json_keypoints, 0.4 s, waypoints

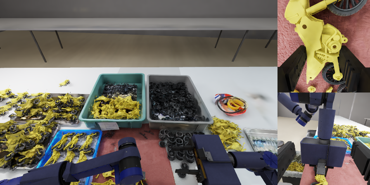R 516 -120 234, 0 100 0, 100 0 9, 58. L 522 32 23, 0 -1 -100, -100 4 0, 33. Base. Camera 325 0 653, 78 1 -63, 1 -100 0
{"right": {"points": [516.1, -239.7, 233.8, 477.3, -119.7, 230.5, 554.7, -119.6, 237.6]}, "left": {"points": [522.0, 33.1, 142.8, 495.4, 33.6, 22.8, 548.6, 31.3, 22.9]}, "base": [0.0, 0.0, 0.000]}

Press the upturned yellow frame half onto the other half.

{"right": {"points": [516.0, -239.6, 233.8, 477.2, -119.6, 230.5, 554.9, -119.7, 237.6]}, "left": {"points": [523.8, 33.9, 141.3, 488.9, 35.1, 21.4, 557.9, 32.3, 21.2]}, "base": [0.0, 0.0, -0.001]}
